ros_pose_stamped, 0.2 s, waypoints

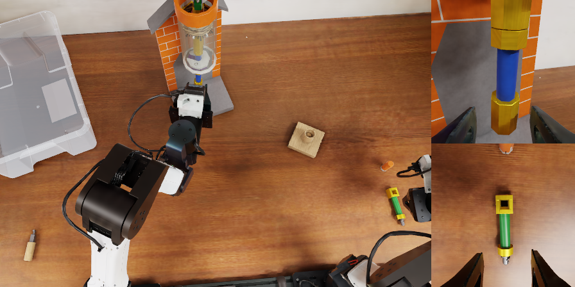R 165 -438 91, 26 1 -97, 6 -100 1, 35. L 476 38 122, 98 -21 -5, -21 -98 1, 41. Camera 23 29 893, 37 -3 -93, -8 -100 0
right_pose: {position: {x: 0.1650, y: -0.4378, z: 0.0909}, orientation: {x: -0.991, y: -0.031, z: -0.130, w: 0.001}}
right_gripper: {position: 0.0353}
left_pose: {position: {x: 0.4762, y: 0.0382, z: 0.1215}, orientation: {x: 0.722, y: -0.072, z: 0.684, w: 0.075}}
left_gripper: {position: 0.0407}

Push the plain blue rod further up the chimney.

right_pose: {position: {x: 0.1652, y: -0.4380, z: 0.0909}, orientation: {x: -0.991, y: -0.031, z: -0.130, w: 0.000}}
right_gripper: {position: 0.0356}
left_pose: {position: {x: 0.4863, y: 0.0356, z: 0.1165}, orientation: {x: 0.725, y: -0.084, z: 0.680, w: 0.074}}
left_gripper: {position: 0.0411}
